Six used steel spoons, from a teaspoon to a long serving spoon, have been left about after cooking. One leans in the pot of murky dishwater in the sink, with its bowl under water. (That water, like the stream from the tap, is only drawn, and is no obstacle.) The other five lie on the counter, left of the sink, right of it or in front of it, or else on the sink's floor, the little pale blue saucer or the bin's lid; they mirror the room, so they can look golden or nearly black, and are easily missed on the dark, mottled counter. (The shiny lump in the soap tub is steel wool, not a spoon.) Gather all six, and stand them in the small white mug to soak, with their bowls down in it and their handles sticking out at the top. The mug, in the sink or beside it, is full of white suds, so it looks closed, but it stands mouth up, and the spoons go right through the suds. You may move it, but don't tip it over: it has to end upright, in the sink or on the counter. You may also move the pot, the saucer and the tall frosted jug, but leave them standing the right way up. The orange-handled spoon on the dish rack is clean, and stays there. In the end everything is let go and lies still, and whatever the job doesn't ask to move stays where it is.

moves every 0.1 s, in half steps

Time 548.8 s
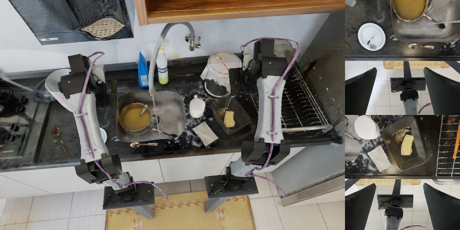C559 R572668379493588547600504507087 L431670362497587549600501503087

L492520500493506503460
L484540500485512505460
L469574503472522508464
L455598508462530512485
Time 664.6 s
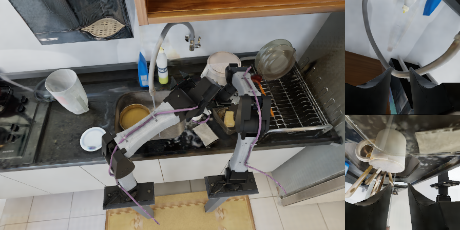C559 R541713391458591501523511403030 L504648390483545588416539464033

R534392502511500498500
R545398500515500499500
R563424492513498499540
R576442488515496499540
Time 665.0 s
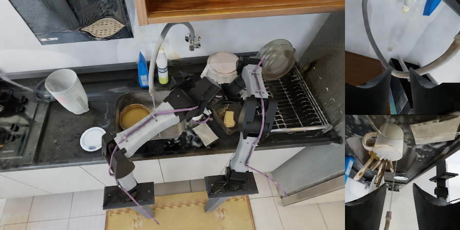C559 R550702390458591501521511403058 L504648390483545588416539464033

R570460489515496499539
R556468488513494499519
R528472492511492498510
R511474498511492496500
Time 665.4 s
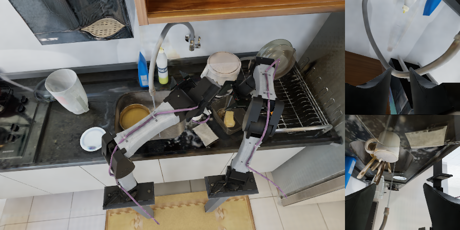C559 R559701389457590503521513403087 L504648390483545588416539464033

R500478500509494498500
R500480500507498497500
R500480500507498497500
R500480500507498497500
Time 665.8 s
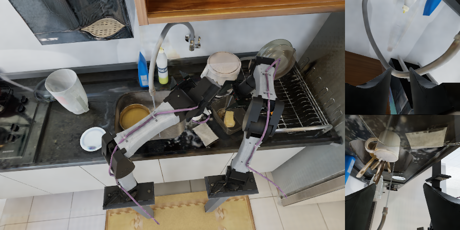C559 R559700389458590504523514404087 L504648390483545588416539464033

R498480500505500497500
R498484500
R498488500
R500492498
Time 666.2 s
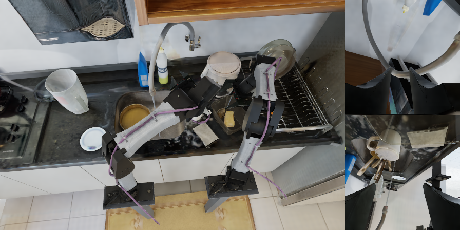C559 R559698389458591505523516404087 L504648390483545588416539464033

R500496498
hold
hold
hold
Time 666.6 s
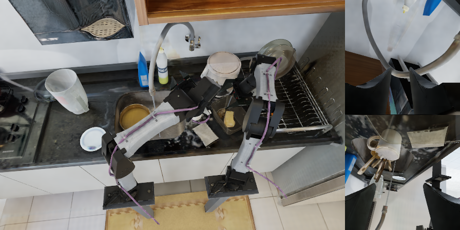C559 R559698389458591506523517404087 L504648390483545588416539464033

hold
hold
hold
hold
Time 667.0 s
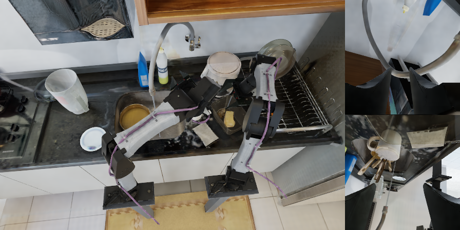C559 R559698389459591506523516404087 L504648390483545588416539464033

hold
hold
hold
hold
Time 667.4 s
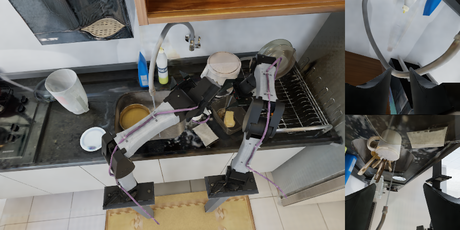C559 R559698389459591506523516404087 L504648390483545588416539464033

hold
hold
hold
hold
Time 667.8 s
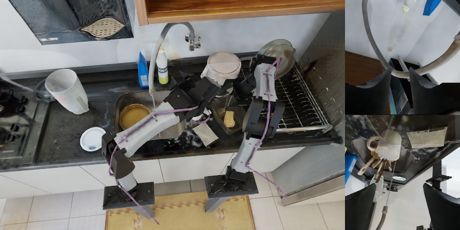C559 R559698389459591506523516404087 L504648390483545588416539464033

done
